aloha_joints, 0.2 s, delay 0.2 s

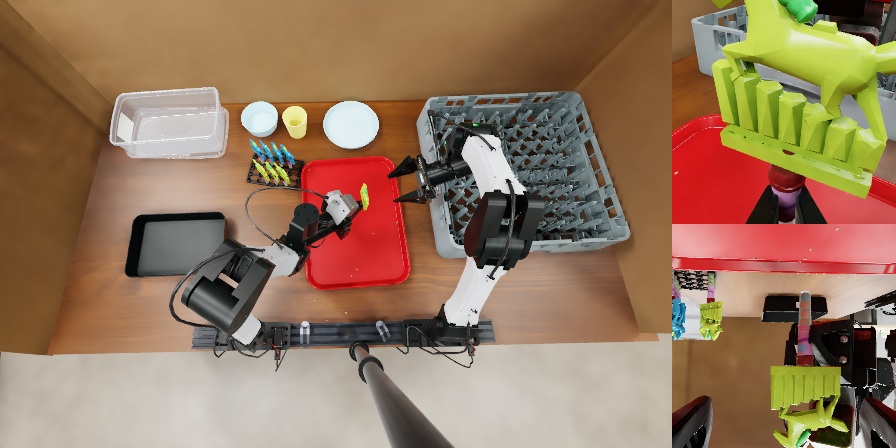R joints -5 123 100 -90 -59 63, 359 -131 169, -14 88 -46, -99 -15 1, 67. L joints -31 101 31 57 25 6, 327 -40 129, 52 -83 -21, -84 -54 2, 9. Camera 29 30 895, 31 -1 -95, -2 -100 0
[-0.535, 1.764, 0.536, 0.995, 0.435, 0.111, 0.10, -0.092, 2.150, 1.743, -1.577, -1.036, 1.095, 0.73]

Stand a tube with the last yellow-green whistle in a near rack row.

[-0.459, 1.689, 0.442, 1.010, 0.428, 0.116, 0.05, -0.232, 2.097, 1.771, -1.580, -1.053, 1.210, 0.73]
